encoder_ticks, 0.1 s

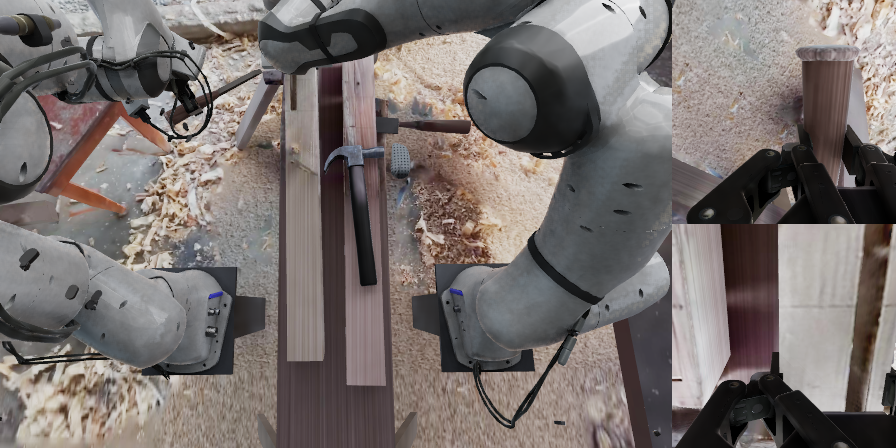R joints 18 32 22 -103 -19 134 48, 529 71 107, 6 0 -100, -1 100 -1, 66. L joints -29 6 28 -147 -5 151 63, 447 324 81, -1 1 -100, 88 48 0, 29. Camera -11 -13 888, 21 1 -98, -1 -100 -1
2249,2410,2303,877,1827,3572,2597,66,1714,2112,2364,374,1994,3771,2761,29

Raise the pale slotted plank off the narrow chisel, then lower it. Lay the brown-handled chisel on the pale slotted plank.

2254,2451,2306,891,1832,3573,2591,26,1706,2048,2380,375,2047,3720,2575,0
